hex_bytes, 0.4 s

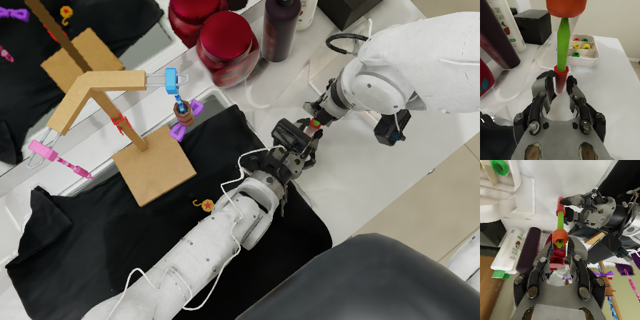R 149 804 277, -21 97 12, -54 -1 -84, 27. L 149 917 266, 60 19 78, 79 -2 -61, 20. Camera 980, 0 98 21, 100 0 0

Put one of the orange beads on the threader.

810803870800800800FFF800800800800800800FFF
